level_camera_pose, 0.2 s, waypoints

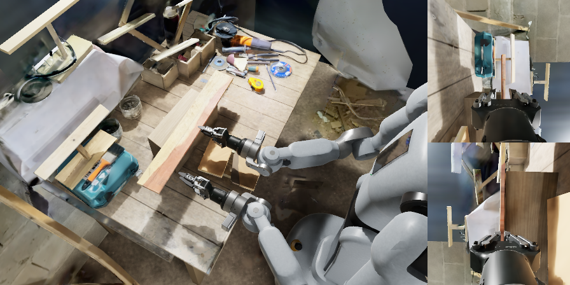R -61 991 700, -87 2 49, 2 100 0, 10. L -123 995 492, -87 0 50, 0 -100 1, 34. Camera 1130, -1 84 54, 100 1 0
R485748425413502549502600500010 L469749373413500550500400501034

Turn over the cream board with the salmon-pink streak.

R486736426412497548501600508000 L478747365413500550500400500034
